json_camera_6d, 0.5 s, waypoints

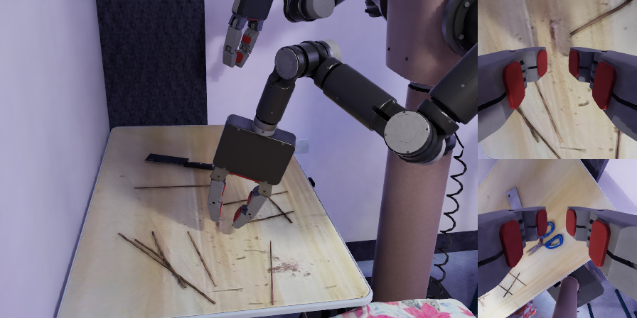R -19 -294 1625, -32 87 37, 56 -14 82, 34. L -27 133 1191, -28 73 62, 94 33 4, 38. Camera 659, 0 -91 -41
{"right": {"position": [-0.019, -0.294, 1.625], "rotation": [-0.762, -0.471, 0.445, 0.562, -0.137, 0.816], "gripper": 0.034}, "left": {"position": [-0.027, 0.133, 1.191], "rotation": [0.175, -0.600, 0.780, 0.943, 0.331, 0.043], "gripper": 0.038}}

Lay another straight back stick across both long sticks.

{"right": {"position": [-0.018, -0.294, 1.626], "rotation": [-0.758, -0.472, 0.450, 0.567, -0.136, 0.812], "gripper": 0.037}, "left": {"position": [-0.093, 0.146, 1.123], "rotation": [0.430, -0.396, 0.812, 0.769, 0.632, -0.099], "gripper": 0.035}}
